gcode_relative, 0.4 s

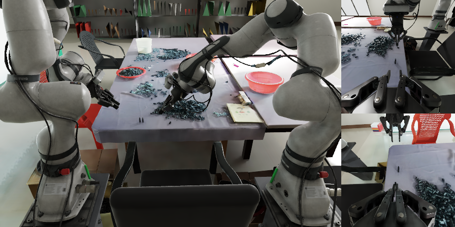R 468 89 71, -2 65 -76, 100 1 -2, 5. L 462 316 108, 4 -77 -64, -100 -5 0, 33. Camera -621 18 680, 87 2 -50, 2 -100 0

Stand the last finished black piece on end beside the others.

T1 G91 G1 X-1.9 Y16.4 Z-30.5 A2.2 B0.2 C1.1 S0.5
T2 G91 G1 X0.0 Y0.0 Z0.0 A0.0 B0.0 C0.0 S32.4
